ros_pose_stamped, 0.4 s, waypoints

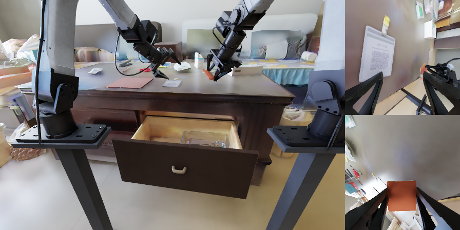R 394 -120 63, 43 32 -85, -74 -41 -53, 57. L 428 60 75, 36 -68 -63, 4 -67 74, 84. Camera -315 8 225, 89 7 -46, 6 -100 -3
right_pose: {position: {x: 0.3938, y: -0.1199, z: 0.0631}, orientation: {x: -0.834, y: 0.477, z: -0.112, w: 0.255}}
right_gripper: {position: 0.0566}
left_pose: {position: {x: 0.4277, y: 0.0603, z: 0.0752}, orientation: {x: 0.899, y: 0.092, z: 0.159, w: 0.397}}
left_gripper: {position: 0.0842}

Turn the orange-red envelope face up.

right_pose: {position: {x: 0.4262, y: -0.0808, z: 0.1144}, orientation: {x: -0.810, y: 0.390, z: -0.148, w: 0.413}}
right_gripper: {position: 0.0529}
left_pose: {position: {x: 0.4285, y: 0.0527, z: 0.1168}, orientation: {x: 0.838, y: 0.106, z: 0.169, w: 0.507}}
left_gripper: {position: 0.0831}
